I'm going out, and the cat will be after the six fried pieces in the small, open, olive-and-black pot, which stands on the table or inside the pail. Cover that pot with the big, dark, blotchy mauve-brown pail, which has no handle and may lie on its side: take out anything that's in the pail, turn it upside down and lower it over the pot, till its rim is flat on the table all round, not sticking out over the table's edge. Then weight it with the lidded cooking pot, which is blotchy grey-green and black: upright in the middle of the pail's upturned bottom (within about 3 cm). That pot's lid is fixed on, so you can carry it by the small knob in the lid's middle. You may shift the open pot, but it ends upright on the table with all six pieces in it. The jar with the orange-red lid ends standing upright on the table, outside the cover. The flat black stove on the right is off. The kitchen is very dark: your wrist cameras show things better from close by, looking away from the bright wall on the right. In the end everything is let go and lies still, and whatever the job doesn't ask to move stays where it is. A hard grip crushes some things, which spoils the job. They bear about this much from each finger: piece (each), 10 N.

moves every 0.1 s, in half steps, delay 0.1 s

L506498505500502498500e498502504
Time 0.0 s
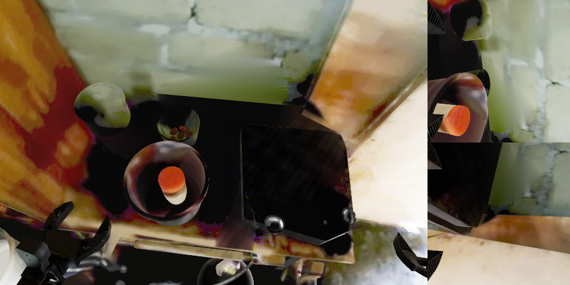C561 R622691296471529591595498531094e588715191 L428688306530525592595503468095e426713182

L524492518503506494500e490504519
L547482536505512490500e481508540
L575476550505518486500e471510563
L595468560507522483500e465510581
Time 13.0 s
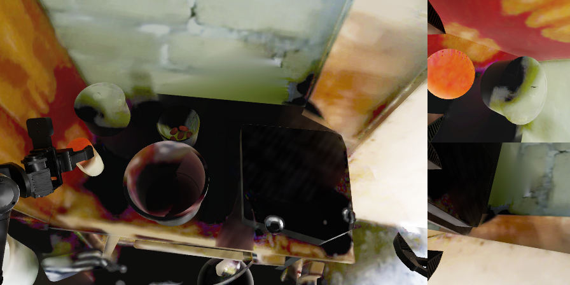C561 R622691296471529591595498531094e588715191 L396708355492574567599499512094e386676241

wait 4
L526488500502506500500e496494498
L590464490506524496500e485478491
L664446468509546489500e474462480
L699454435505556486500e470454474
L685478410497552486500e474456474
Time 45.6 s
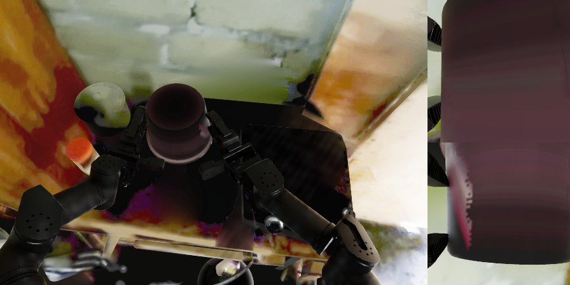C561 R497717387451519585490402517060e576685267 L444716396524500597486599503058e411659274

R481522494 L520522496
R481518492 L518518498
R490508495 L510508499
R498504498 L502502500
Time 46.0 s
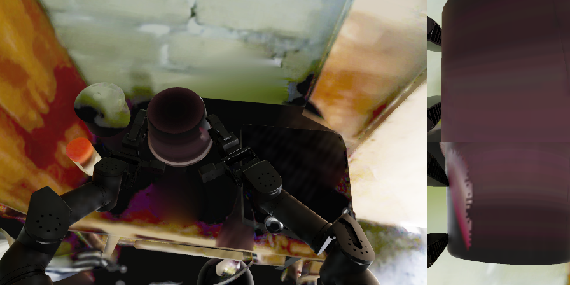C561 R497720387451519585490402516060e575685267 L444720396524500597486599503058e412662274

R505502492 L494496504500502496500
R513498487 L485492507499500494500
R515492485 L476486506497494488500
R517488485 L470480501494490482500
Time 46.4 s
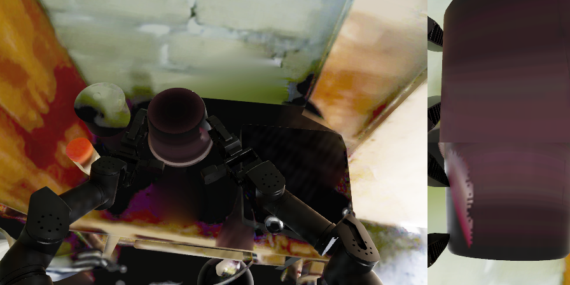C561 R499720385450519584490402516060e578685267 L443719397524501597492600501058e411662274

R513484485 L474474496494492478500
R511484485 L476472496496492478500
R513482485 L474474496494490478500
R513482485 L478474496494490476500
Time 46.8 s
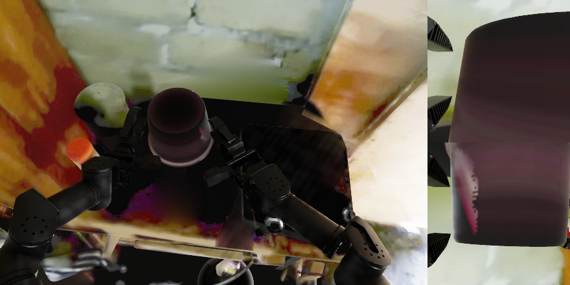C561 R500716382449519584490402516060e584685265 L439715395519502598508600497058e407659272

R513482487 L478470498494490472500
R511482487 L478472496492488473500
R511480489 L476470496491488471500
R511480489 L480470498491488467500
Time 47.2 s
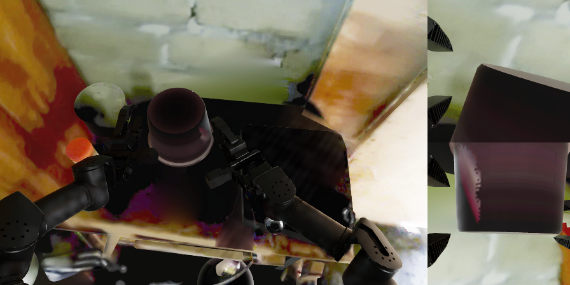C561 R502712379449519584490402516060e588684264 L436710394513505599529595492058e403657269

R511478489 L478470498491486467500
R511478489 L482470498491486467500
R511478489 L482472498491488465500
R513478491 L482472498491488465500
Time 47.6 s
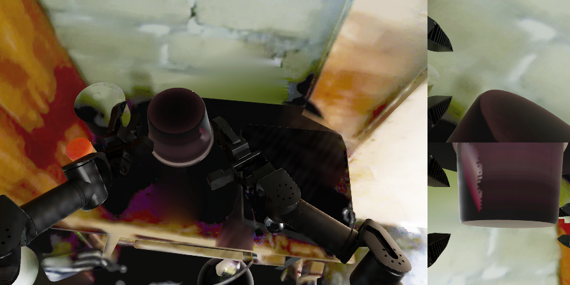C561 R503707376449519584490402516060e591684263 L433705394506510599553584488058e399654266

R510486495 L484480497494492480500
R506494501 L492488501
R506500503 L492500501
R506500503 L490500501
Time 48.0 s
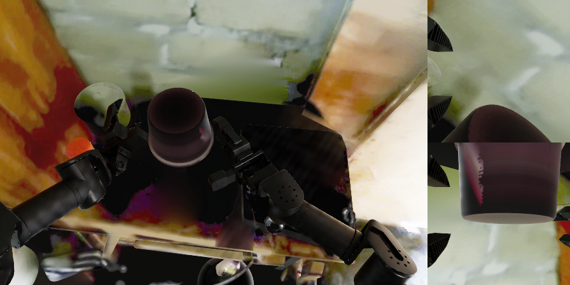C561 R503706375449519584490402516060e593683262 L432703393504512599561579488058e397653265

R506500503 L490500501
R506500503 L490500501
R506500503 L492500501
R504500502 L494498501
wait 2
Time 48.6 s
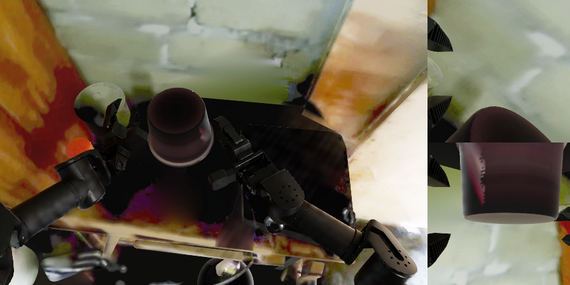C561 R504706376450519584490402516060e593683262 L431703394503512599560579488058e397653265

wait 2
L496502500500498498500e500500500
L486502505497494492500e502500502
L475502512495488484500e504500504
L467500519492484477500e507498507
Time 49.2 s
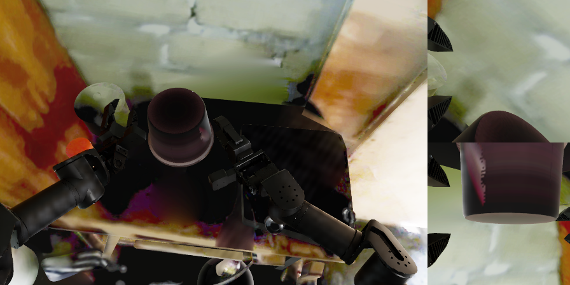C561 R504706376450519584490402516060e593683262 L427704394499515599566575490058e397653265

L462500521491480471500e509498507
L452498522493476464500e509498509
L450496522493474460500e511498509
L450496522492472458500e511498509
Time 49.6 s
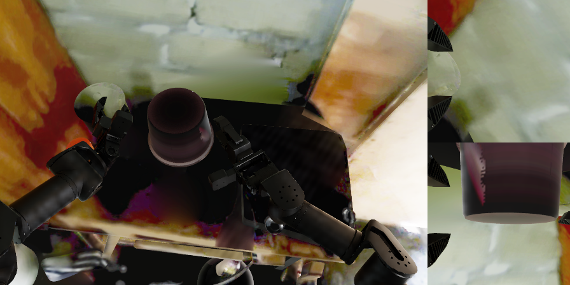C561 R504705376450519584490402516060e593683262 L417705398486524596584555498058e399653267

L452492522496472454500e511498511
L455494518498472454500e511498509
L457496516496474458500e511498509
L465492515499476460500e511498509
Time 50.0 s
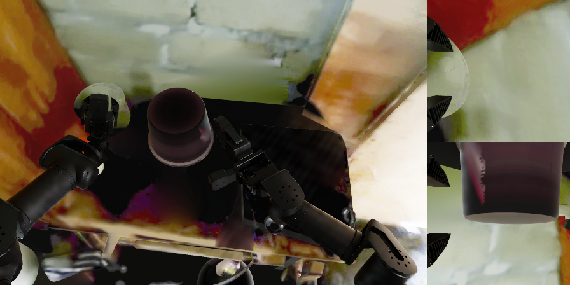C561 R504705376450519584490402516060e593683262 L406705402477535591596524516058e401653268

L471492513501478464500e509498507
L477494510501482470500e509498507
L485494509502488478500e506500505
L493492507501494488500e504500504
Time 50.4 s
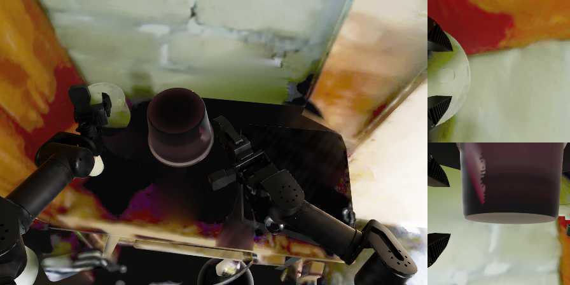C561 R504705376450519584490402516060e593683262 L401705403473540587596502529058e402652269

L500496504e502500502
L504500502
L504502500
L506502499
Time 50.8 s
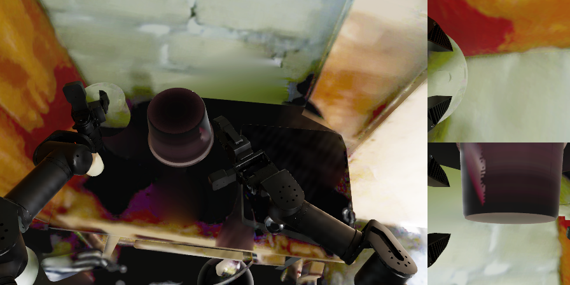C561 R504705376450519584490402516060e593683262 L400704404473541587595500530058e402652270

L506502499
hold
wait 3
L499508508502500500509
L495516514500500500509
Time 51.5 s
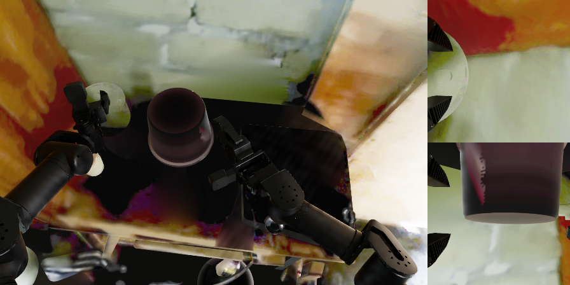C561 R504705376450519584490402516060e593683262 L401704404473540588596500529060e404653270

L491522517500498500507
L489520517
L491522517
L489520517
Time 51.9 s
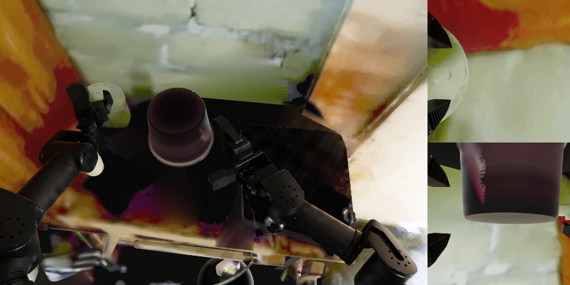C561 R504705376450519584490402516060e593683262 L400709408473540587595500530066e408656273

L489520515
L489522515
L491520513
L491518511
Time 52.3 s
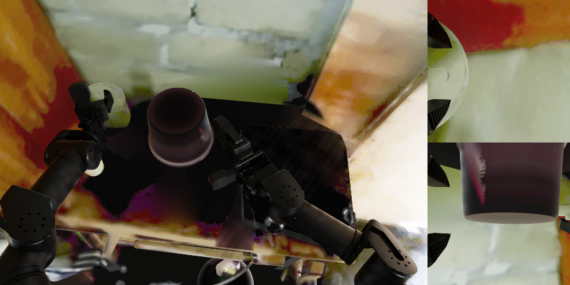C561 R504705376450519584490402516060e593683262 L399713411473540588595500530066e414659276

L493510507498500500460
L494504501498500500460
L496498500500500500460
L496498500500500500461
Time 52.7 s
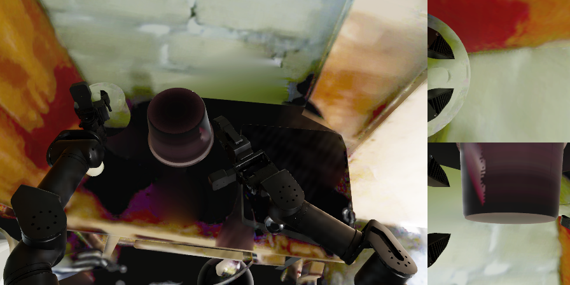C561 R504705376450519584490402516060e593683262 L399714412473541587596500529034e417661277

L496498500500500500472
L494498499500498500478
L494498501500498500478
L496498500500500500478
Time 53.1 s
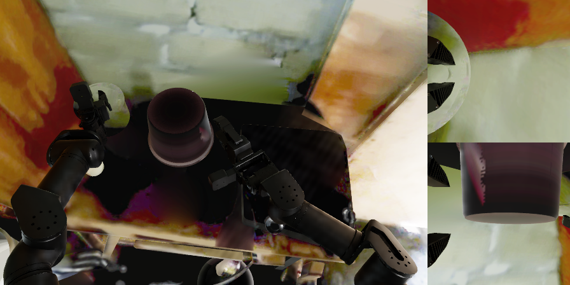C561 R504705376450519584490402516060e593683262 L398714412473541587595500530023e417660277

L498486500
L500476500
L500466502
L501456506
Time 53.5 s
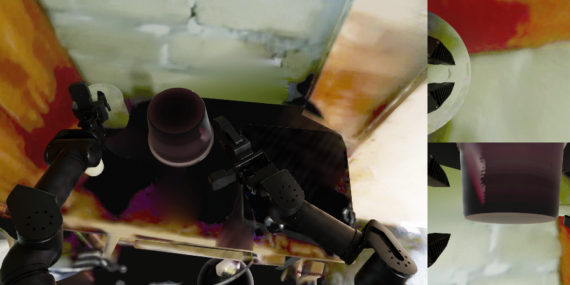C561 R504705376450519584490402516060e593683262 L398713411473543586596500530023e415659277

L501462508
L501474508
L501484506
L501484506
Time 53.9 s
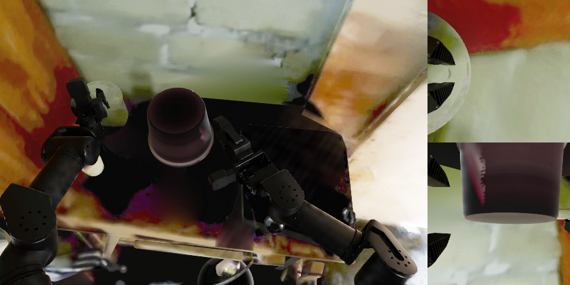C561 R504705376450519584490402516060e593683262 L398710411473542587596500529023e414657276

L501484506
L501484506
L501486506
L500490504
L500494502
L502496502
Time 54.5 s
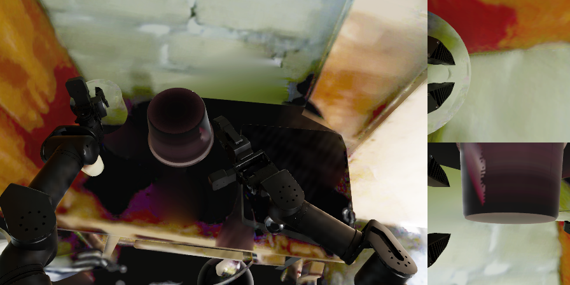C561 R504705376450519584490402516060e593683262 L398709412473541587596500530023e414657276

hold
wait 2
L508474503500502500490e494486499
L527408510500510498490e477448494
L543330508502518496490e458406483
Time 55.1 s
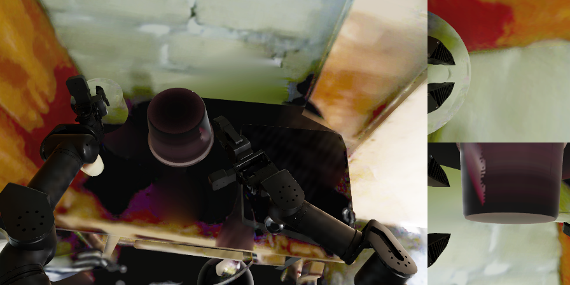C561 R504705376450519584490402516060e593683262 L401703412476543587596500526023e412651275

L550278496504524498490e449388468
L548290478504524502490e453400462
L534356475504516502490e467434469
L515440485502506502490e487472485
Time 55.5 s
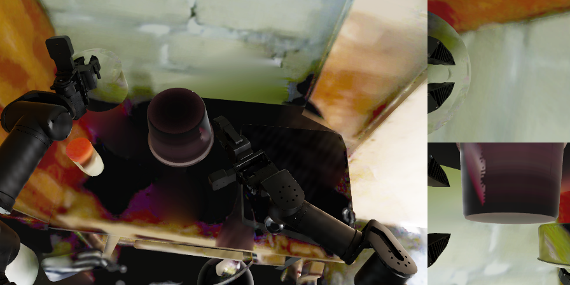C561 R504705376450519584490402516060e593683262 L410664410489540591599499512023e405636271

L501496494
L496512496
L498508498
L498506498
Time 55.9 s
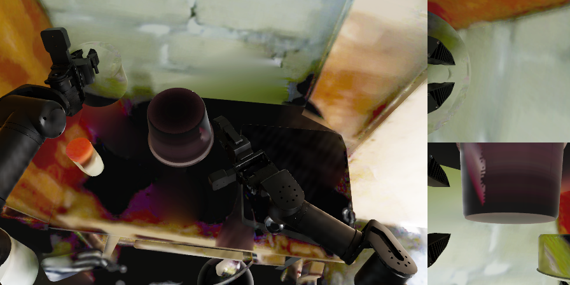C561 R504705376450519584490402516060e593683262 L410663409489540591599500511023e403633269

L498506498
L498506498
L498504498
L498504498
hold
L540498499500510500490e502496500
L640492490502536500490e504486500
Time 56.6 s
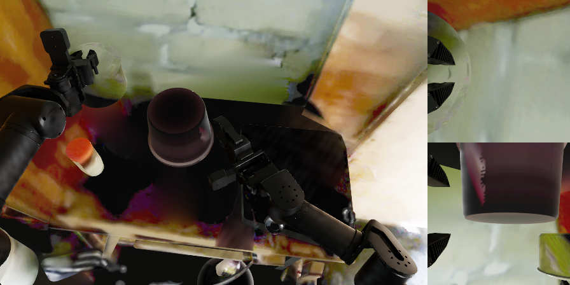C561 R504705376450519584490402516060e593683262 L412664409491541591600500510023e404632269

L748484467504566500490e506472497
L799486430502580500490e510464497
L765500403500572502490e508466497
L668504419498546502490e504478496
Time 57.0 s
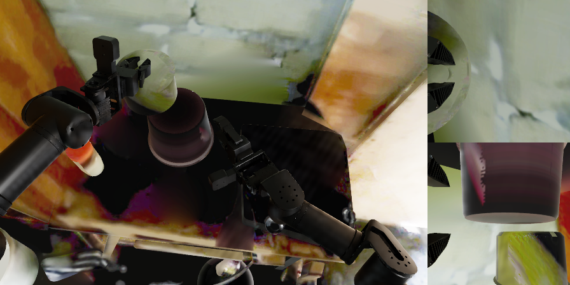C561 R504705376450519584490402516060e593683262 L465664396536540584592499461023e404628269

L563500465500518500490e502490498
L510492495
L498492502
L500492500
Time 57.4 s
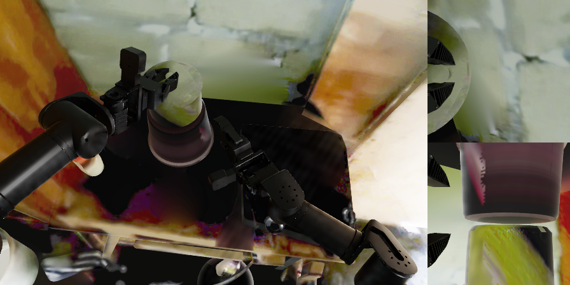C561 R504705376450519584490402516060e593683262 L473665391542541581589500454023e405627268

L500490502
L500490502
L500492502
L500496500
hold
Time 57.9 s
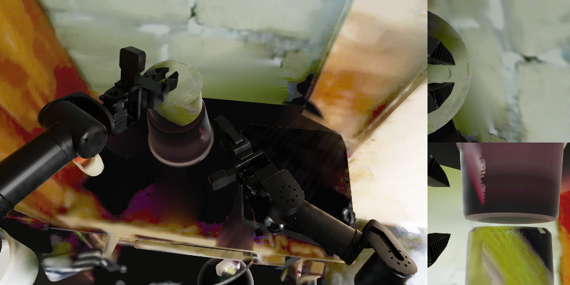C561 R504705376450519584490402516060e593683262 L473664391542541581589500454023e405626268

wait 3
L502506500
L500514502
L498522502
L498526500
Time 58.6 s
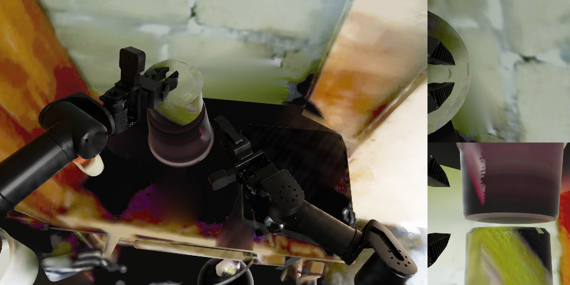C561 R504705376450519584490402516060e593683262 L473665392543540581589499454023e405627268

L498524500
L498522500
L498516498498500502540
L498512498498500502540
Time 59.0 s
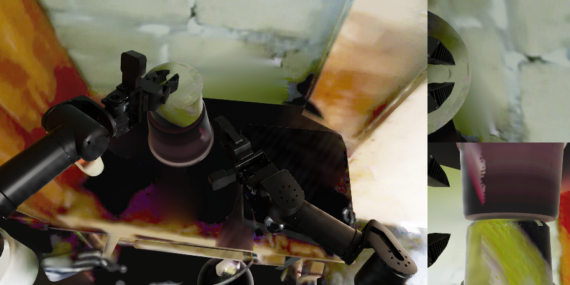C561 R504705376450519584490402516060e593683262 L473667392543539581589499454027e405628269

L498514498498500502540
L496526496496500502522
L496528496494500504509
L496522496
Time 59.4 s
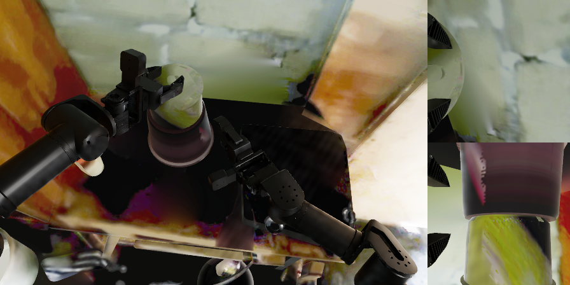C561 R504705376450519584490402516060e593683262 L473666392543539582589500454066e405628269

L500510498
L502506498
L502506498
L497496492
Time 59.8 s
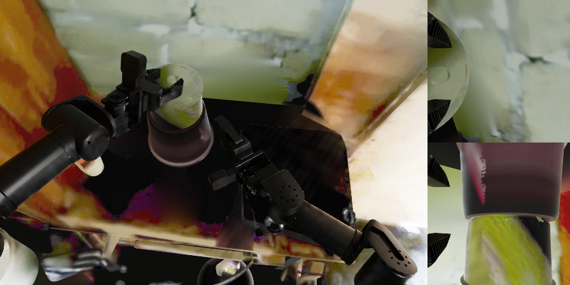C561 R504705376450519584490402516060e593683262 L473668392542540581589500454067e404628269

L495486486
L489474485
L491474485
L491472487
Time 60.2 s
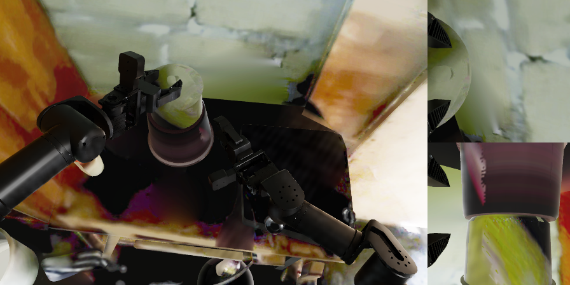C561 R504705376450519584490402516060e593683262 L471665389542541581589500453067e403627267

L491472487
L491470489
L493470489
L493468491
